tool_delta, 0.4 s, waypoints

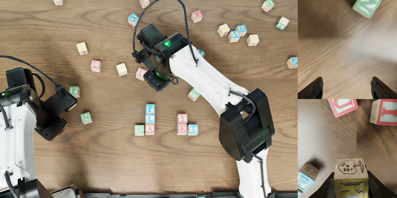R 57 820 339, -4 100 9, 71 -3 71, 30. L -252 796 187, 6 100 5, 77 -1 -64, 51. Camera 900, 3 95 32, 100 -3 0

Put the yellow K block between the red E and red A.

R405443468501506435484 L500500500
